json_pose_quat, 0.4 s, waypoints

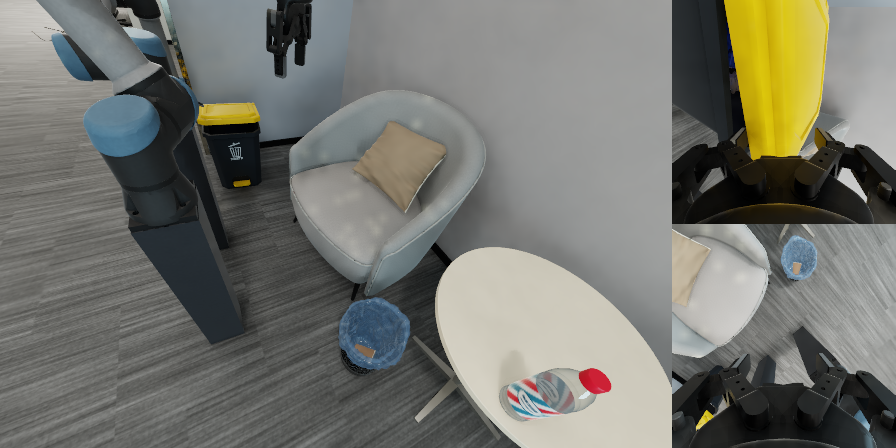R 322 -245 1052, -3 0 -100, -65 -76 2, 85. L 84 772 491, 87 -28 -41, 45 11 88, 85. Camera 161 -823 1242, 33 59 -74, 92 -38 11
{"right": {"position": [0.322, -0.245, 1.052], "rotation": [0.004, 0.938, -0.347, -0.014], "gripper": 0.085}, "left": {"position": [0.084, 0.772, 0.491], "rotation": [0.475, 0.612, 0.575, 0.264], "gripper": 0.085}}

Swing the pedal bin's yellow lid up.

{"left": {"position": [0.087, 0.791, 0.525], "rotation": [0.509, 0.550, 0.615, 0.244]}}
